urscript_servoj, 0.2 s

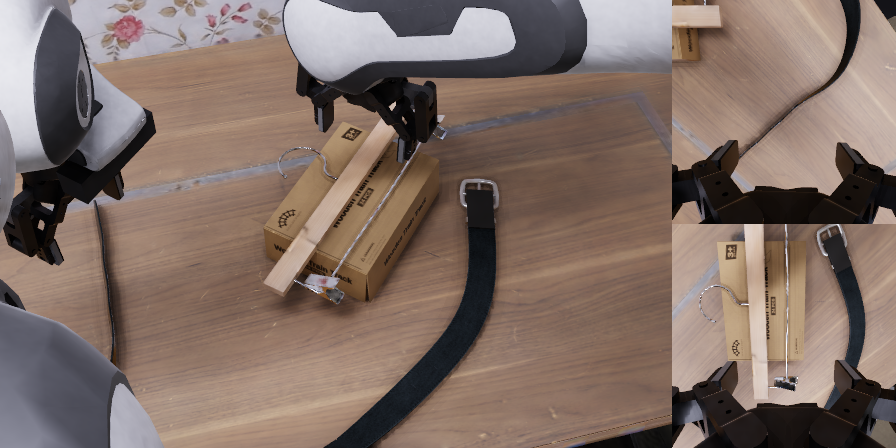R joints 0 18 19 -105 -7 122 20, 595 -58 224, -1 -1 -100, -68 -74 1, 85. L joints 5 5 -7 -123 3 129 85, 556 236 221, 2 2 -100, -73 69 0, 84. Camera 20 115 871, 58 -14 -80, -24 -97 0
servoj([0.0077, 0.3072, 0.3318, -1.8382, -0.1189, 2.1206, 0.3481]) # right
rq_move(1) # right
servoj([0.0928, 0.0850, -0.1295, -2.1419, 0.0479, 2.2466, 1.4782]) # left
rq_move(4) # left

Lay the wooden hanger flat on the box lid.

halt
